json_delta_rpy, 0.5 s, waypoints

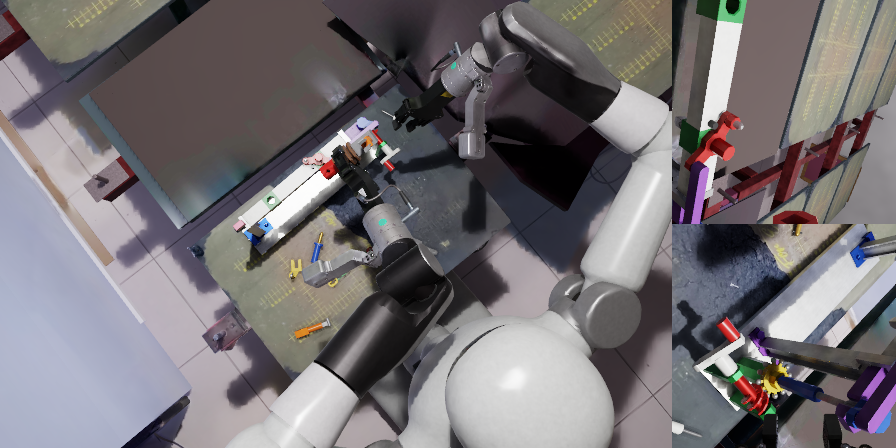R 462 -219 225, 9 60 -79, 50 66 56, 28. L 461 -68 350, 82 -21 -54, 58 27 77, 38. Camera 329 67 1302, 6 -5 -100, -63 -77 0

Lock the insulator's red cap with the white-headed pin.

{"right": {"position": {"x": 11.4, "y": -35.1, "z": -91.4}, "rotation": {"roll": -23.1, "pitch": -12.9, "yaw": 23.1}, "grip": 0.39}, "left": {"position": {"x": 0.1, "y": 0.0, "z": 0.1}, "rotation": {"roll": -0.1, "pitch": -0.1, "yaw": 0.0}, "grip": 0.40}}
